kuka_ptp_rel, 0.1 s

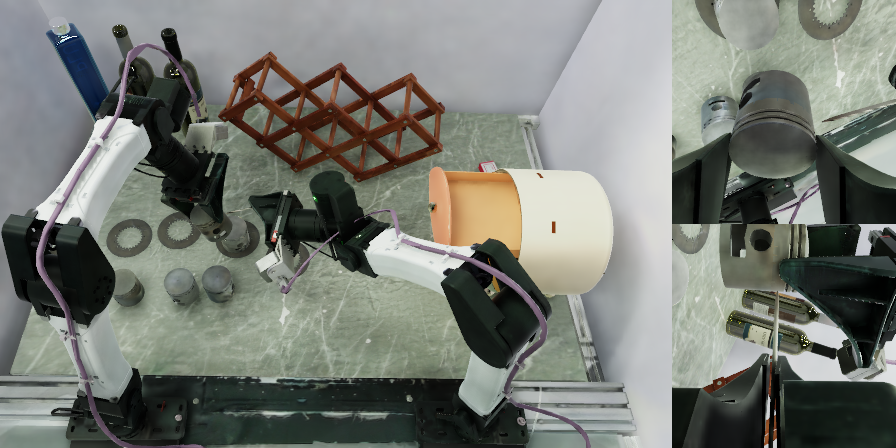R joints 43 102 61 20 -34 -108, 341 96 196, 21 93 -30, -4 31 95, 2. L joints -12 108 103 -77 19 3, 334 188 182, 8 -36 -93, -28 -90 32, 57. Camera -150 -23 944, 52 -3 -85, 0 -100 4

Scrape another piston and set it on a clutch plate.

R: PTP_REL {A1 -0.11, A2 0.12, A3 -0.10, A4 0.41, A5 -0.21, A6 -0.23}
R: GRIP(0.0)
L: PTP_REL {A1 -0.03, A2 0.03, A3 0.12, A4 -0.09, A5 0.04, A6 0.05}
L: GRIP(16.3)
